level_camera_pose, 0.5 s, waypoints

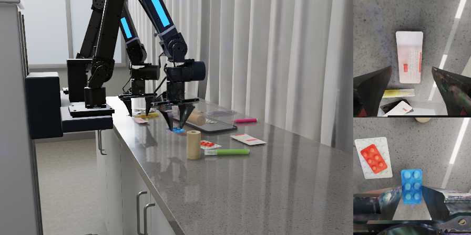R -1 248 1046, 1 100 1, -86 1 -51, 35. L -159 276 1401, -1 100 0, -88 -1 -47, 68. Camera 311, 0 20 98, 100 0 0
R500562511501600501414501449035 L460569600499600500412499453068

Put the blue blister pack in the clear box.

R516552556508600504413509452019
